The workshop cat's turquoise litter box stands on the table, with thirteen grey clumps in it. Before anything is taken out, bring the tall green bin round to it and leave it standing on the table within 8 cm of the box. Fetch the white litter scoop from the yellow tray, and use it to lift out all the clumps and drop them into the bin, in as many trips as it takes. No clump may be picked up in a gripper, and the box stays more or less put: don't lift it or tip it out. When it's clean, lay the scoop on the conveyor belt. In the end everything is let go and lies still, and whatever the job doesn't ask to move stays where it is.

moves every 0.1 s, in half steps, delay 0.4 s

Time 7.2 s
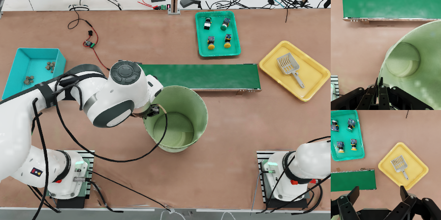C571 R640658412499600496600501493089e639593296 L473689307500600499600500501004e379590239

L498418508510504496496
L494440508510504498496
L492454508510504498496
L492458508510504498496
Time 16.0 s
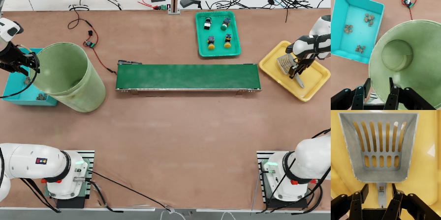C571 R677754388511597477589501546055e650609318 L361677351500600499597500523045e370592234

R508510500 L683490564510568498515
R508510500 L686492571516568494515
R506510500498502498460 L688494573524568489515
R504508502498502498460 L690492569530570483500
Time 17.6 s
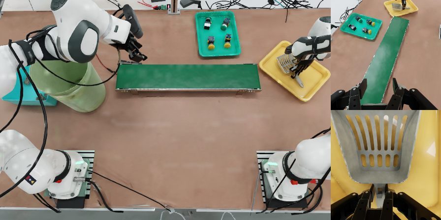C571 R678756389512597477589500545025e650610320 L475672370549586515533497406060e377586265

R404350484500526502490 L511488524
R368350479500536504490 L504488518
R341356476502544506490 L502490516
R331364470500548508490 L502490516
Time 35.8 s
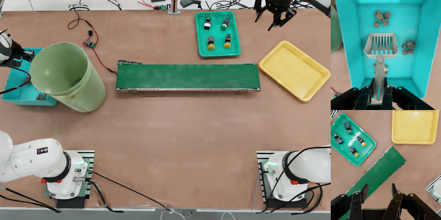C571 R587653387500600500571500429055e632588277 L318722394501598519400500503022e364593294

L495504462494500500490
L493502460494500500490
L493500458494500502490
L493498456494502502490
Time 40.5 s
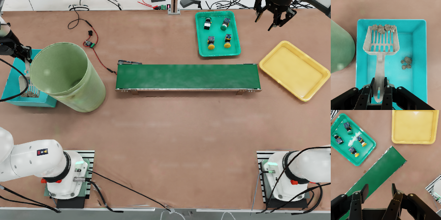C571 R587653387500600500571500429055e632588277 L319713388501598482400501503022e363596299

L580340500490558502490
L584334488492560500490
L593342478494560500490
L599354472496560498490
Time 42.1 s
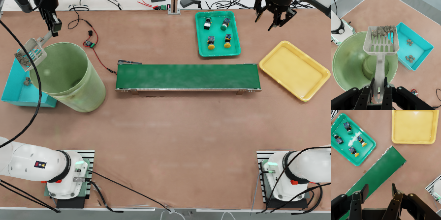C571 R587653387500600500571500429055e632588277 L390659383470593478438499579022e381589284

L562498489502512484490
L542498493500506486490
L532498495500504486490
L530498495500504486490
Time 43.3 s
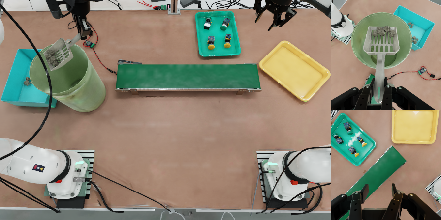C571 R587653387500600500571500429055e632588277 L413658380473595485451500587022e384589282

L498504500
hold
hold
hold
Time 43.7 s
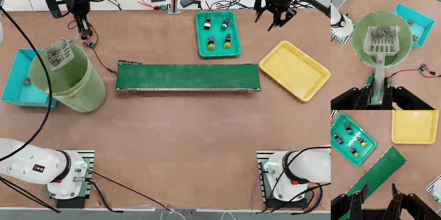C571 R587653387500600500571500429055e632588277 L414658379474596485453501588022e384589281

hold
L500494500504498494490
L498490500506498486490
L490478492517498468490
L480468484525500453490
L457452469538500435490
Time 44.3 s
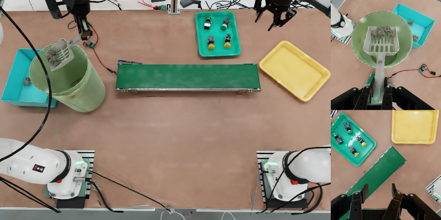C571 R587653387500600500571500429055e632588277 L414658379474596485453501588022e383589280

L435442454544498423490
L413440438548498417490
L400444426548496415490
L408462426542498425490
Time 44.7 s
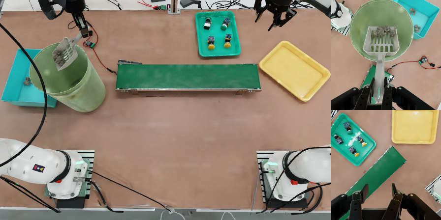C571 R587653387500600500571500429055e632588277 L415656381492599493453502588022e380588272

L422474434538498437490
L461474457523498463490
L494468480512498484490
L516446504500508508490
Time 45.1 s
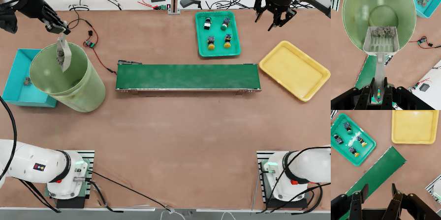C571 R587653387500600500571500429055e632588277 L403645376535592516454503589022e368588246

L523430523491518522490
L489434524487544530490
L449448529487566534490
L391474529491590532490
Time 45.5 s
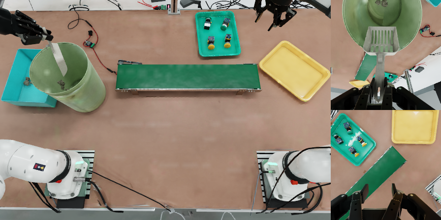C571 R587653387500600500571500429055e632588277 L394640368554579527454501589022e361594231

L351496528493604528490
L323506522495610526490
L314508516497610526490
L316510510499606526490
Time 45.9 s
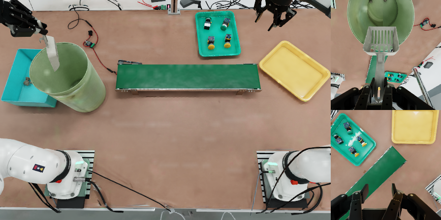C571 R587653387500600500571500429055e632588277 L394632366553584514475499597022e361592238

L320512508499602526490
L336540502497596524490
L350568496497592522490
L372610491496586520490
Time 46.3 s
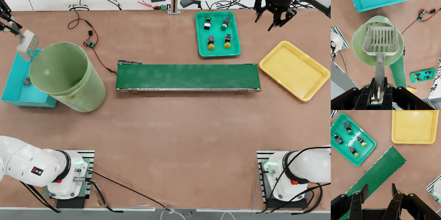C571 R587653387500600500571500429055e632588277 L369633366548587489530495595022e361588259

L386640483494584516490
L392662483496580514490
L396674482496580510490
L398676484496578508490
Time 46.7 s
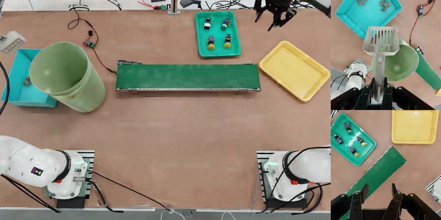C571 R587653387500600500571500429055e632588277 L345640365532591473573495568022e365588276

L400674488496576508490
L416664492496562510490
L432656496494550510490
L458642497494532510490
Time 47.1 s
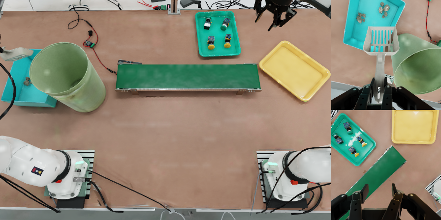C571 R587653387500600500571500429055e632588277 L329668363513592464596497528022e367589281

L474634495494520510490
L482618498494512510490
L488606498494508508490
L490586502494504506490
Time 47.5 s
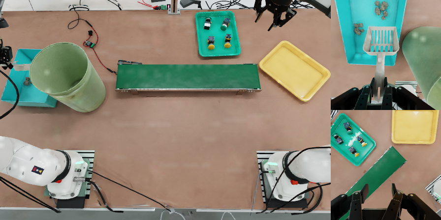C571 R587653387500600500571500429055e632588277 L320693362503593464600497501022e368590286

L492570504496502504490
L492556508
L490546508
L490534508
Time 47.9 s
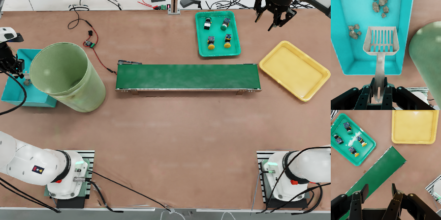C571 R587653387500600500571500429055e632588277 L320708361499593462600499497022e370591291

L492526508
L492518508
L494512510
L494508510
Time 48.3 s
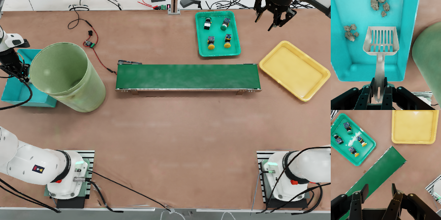C571 R587653387500600500571500429055e632588277 L320716360498592462600500496022e371593295

L494508508
L492508508
L492508508
L492506508
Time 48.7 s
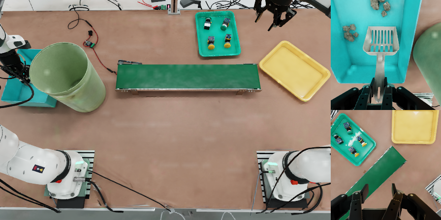C571 R587653387500600500571500429055e632588277 L320718360498592462600500497022e372594297

L494504508
L496500508
L496498508
L498496504
hold
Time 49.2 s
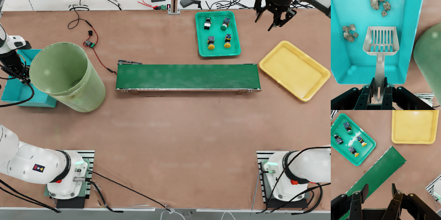C571 R587653387500600500571500429055e632588277 L319719361498592461600500496022e372594297

L502496496
L502496494
L504496494
L504496496
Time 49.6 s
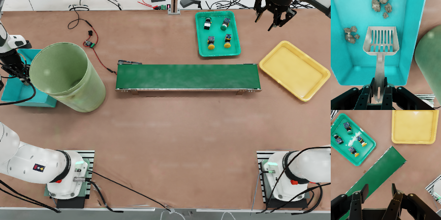C571 R587653387500600500571500429055e632588277 L318719362497592461600501496022e372595299

L502496496
L502498498
hold
hold
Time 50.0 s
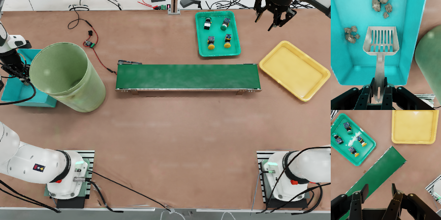C571 R587653387500600500571500429055e632588277 L318719362497592461600501496022e372595299

hold
L502498500
L504500502
L504502502
L506504504
L506506506
L506508510502500500490
L504510514
L502512520504500500490
L497514526506500500490
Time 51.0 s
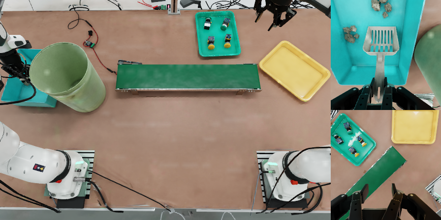C571 R587653387500600500571500429055e632588277 L319719362498592461600501496022e372595299

L495518530506502502490
L491520534508502502490
L491522536506502504490
L491524536506500504490
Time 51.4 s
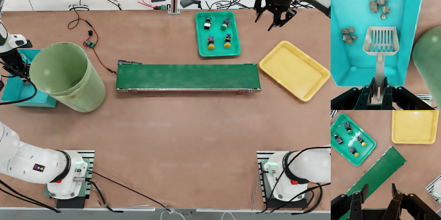C571 R587653387500600500571500429055e632588277 L321719363500593462600499497022e372595299

L491524536506500504490
L489524538506500504490
L489524536506502504490
L489524536506502502490
